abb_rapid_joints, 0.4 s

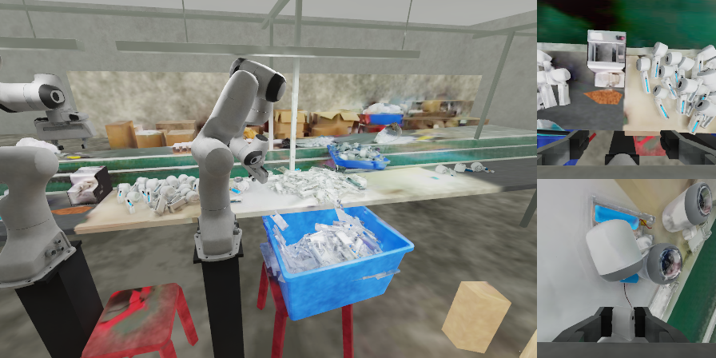R joints -74 31 45 -146 17 184 -131, 447 -499 62, 39 15 -91, 75 52 40, 20. L joints 0 -38 1 -158 -1 120 44, 336 298 314, 1 -2 -100, 3 -100 2, 78. Camera -804 -339 559, 91 -19 -37, -20 -98 0
T_ROB_R: MoveAbsJ [-73.7,31.0,45.0,-146.3,16.5,183.6,-131.2], vmax, fine, tool0;
T_ROB_R: g_MoveTo 19.9;
T_ROB_L: MoveAbsJ [-0.4,-37.9,0.6,-157.5,-1.1,120.3,44.2], vmax, fine, tool0;
T_ROB_L: g_MoveTo 77.7;

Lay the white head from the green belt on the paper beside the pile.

T_ROB_R: MoveAbsJ [-72.1,33.6,43.0,-145.6,15.6,185.5,-131.5], vmax, fine, tool0;
T_ROB_R: g_MoveTo 13.0;
